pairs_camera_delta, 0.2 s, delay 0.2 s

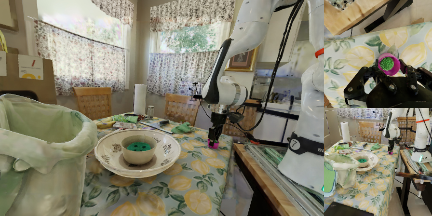R 279 188 701, -10 98 19, -67 8 -74, 59. Camera 326, 8 -98 -20

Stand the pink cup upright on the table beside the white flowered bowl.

position x=-12 y=-26 z=-35 rotation rx=+0.7 ry=+0.2 rz=-0.9 grip=-41
